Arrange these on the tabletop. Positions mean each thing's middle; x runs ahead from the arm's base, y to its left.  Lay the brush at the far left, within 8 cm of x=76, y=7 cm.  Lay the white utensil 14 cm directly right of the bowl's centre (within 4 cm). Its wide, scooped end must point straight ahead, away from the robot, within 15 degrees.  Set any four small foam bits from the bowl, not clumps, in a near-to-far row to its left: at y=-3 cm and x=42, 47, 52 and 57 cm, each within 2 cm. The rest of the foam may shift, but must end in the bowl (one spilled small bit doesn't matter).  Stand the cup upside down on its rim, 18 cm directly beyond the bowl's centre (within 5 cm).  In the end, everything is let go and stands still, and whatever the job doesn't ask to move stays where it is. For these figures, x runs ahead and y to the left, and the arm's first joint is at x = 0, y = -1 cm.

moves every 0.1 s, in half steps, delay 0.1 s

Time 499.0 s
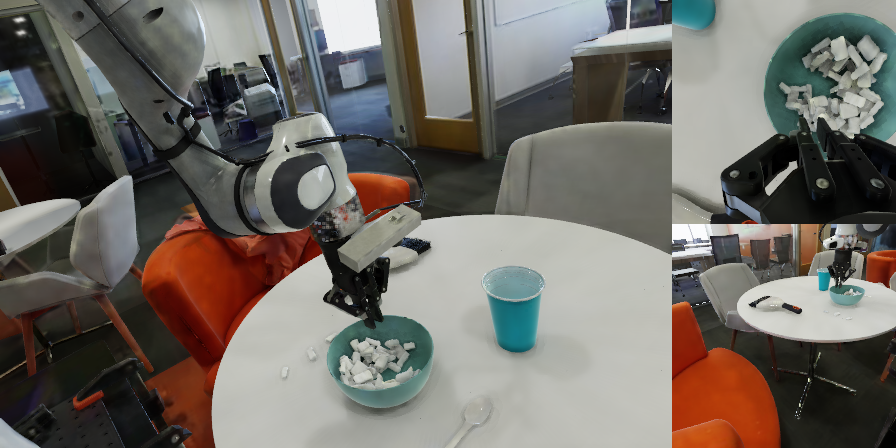C525 R489615391513599496425507434015e422466343

R506508491
R509510492
R511510491
R509510492
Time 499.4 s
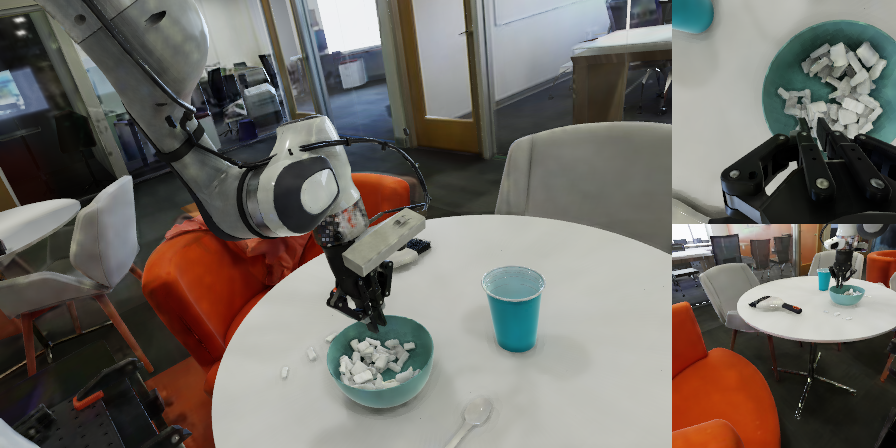C525 R490616389513599496426507433015e423467342

R506508494
R502504499
hold
hold
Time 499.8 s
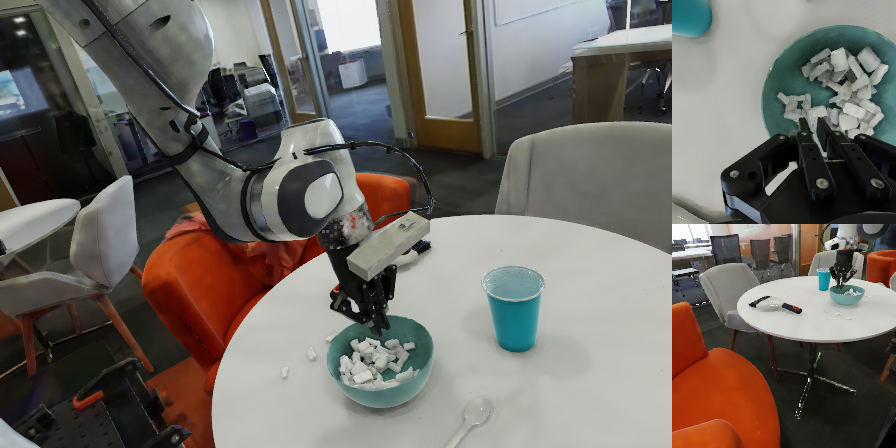C525 R491617389512599496426506433015e424468342

hold
R506514491504500502500
R512528482
R512528482
R513532480
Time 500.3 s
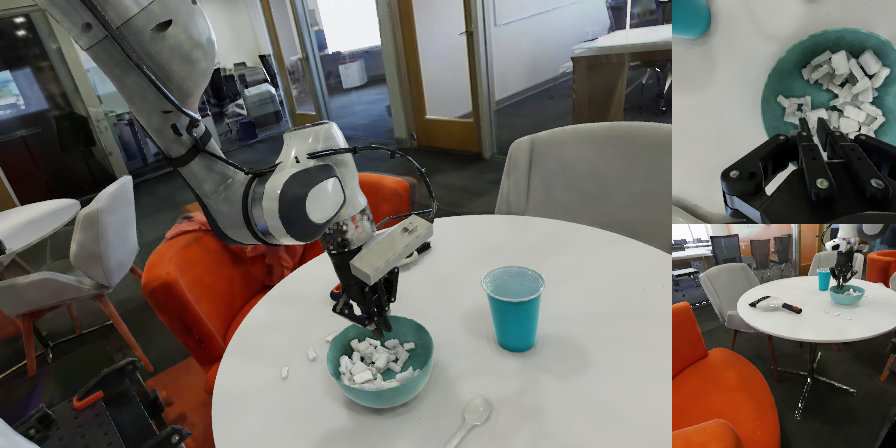C525 R492619387512599497426507434015e425469342

R514532481503502501500
R515530483
R514526486
R513522487
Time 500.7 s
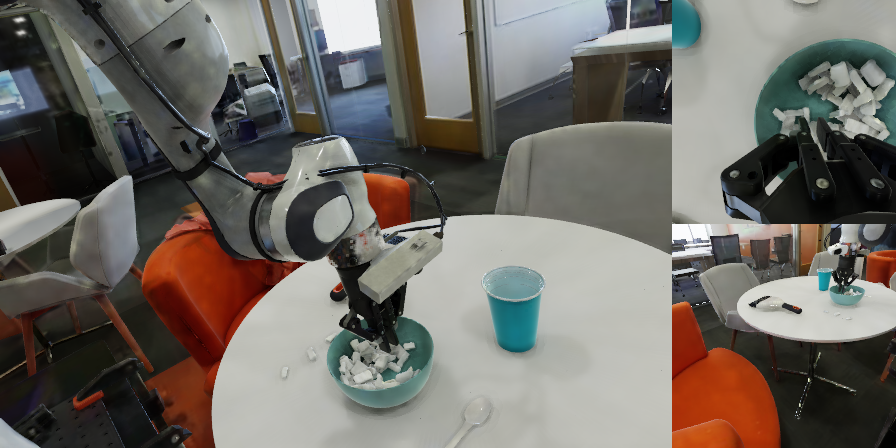C525 R493623384511599498425507435015e427472341

R512518489
R511516491
R511516491499500498500
R511516488
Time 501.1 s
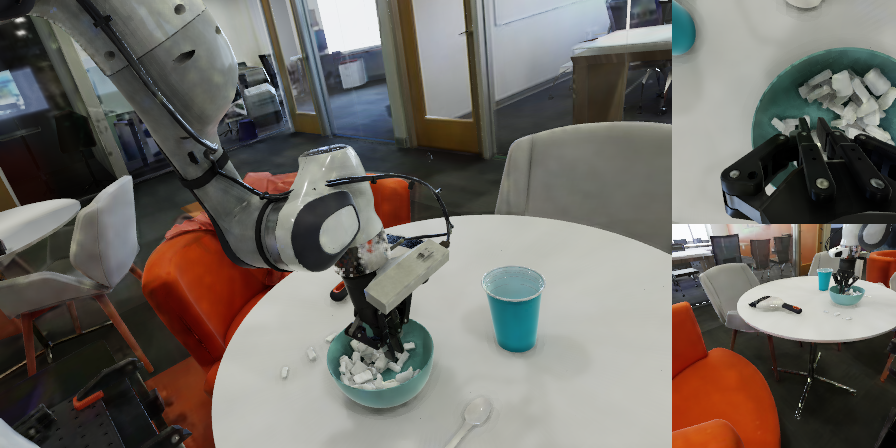C525 R495626383511599498424507435015e429474341

R509512492
R506508494
R503504498
hold
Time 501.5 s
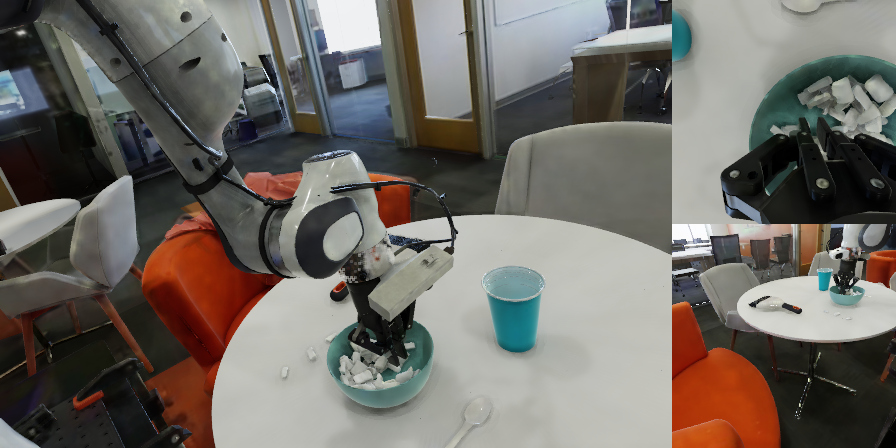C525 R495628382511599498424507436015e430475341

hold
hold
hold
hold
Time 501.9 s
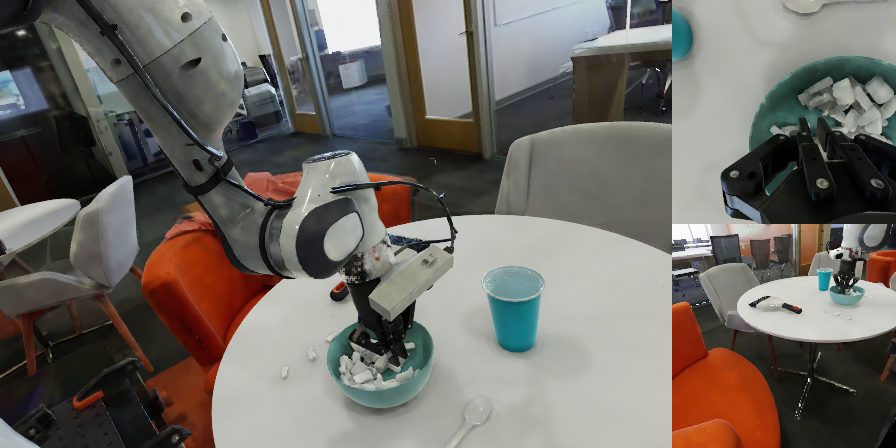C525 R496628381512599498424507435015e430475341

hold
hold
hold
R503512501
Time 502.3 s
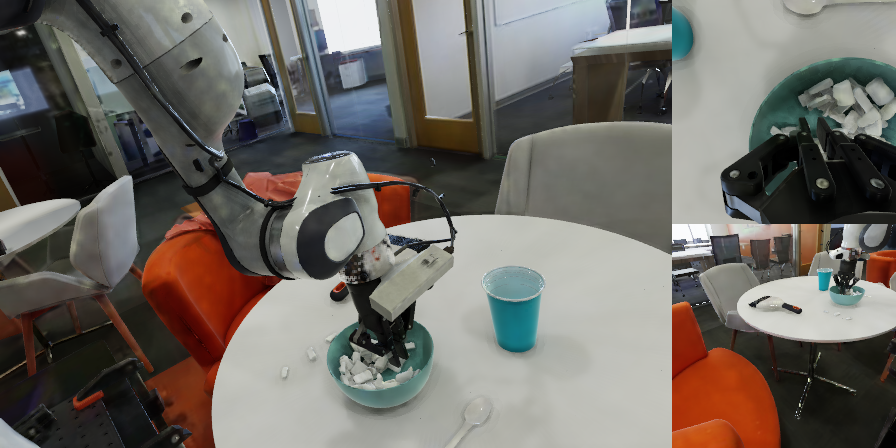C525 R496628381512599497425507435015e430476341

R504522502
R504526502
R504528502
R506526501
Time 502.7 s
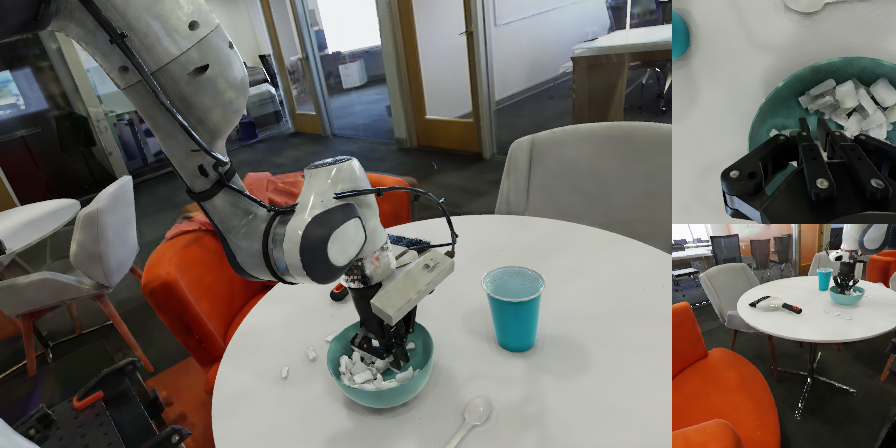C525 R496631381512599497424507435015e431477342

R506522501
R506516501
R501512504
R497510509
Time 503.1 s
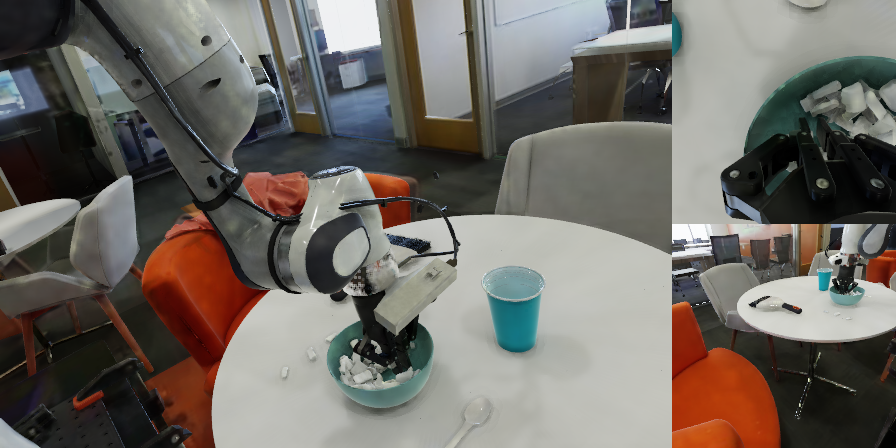C525 R496634381512599497424507435015e433480343

R495510511
R496506508
R498504504
hold
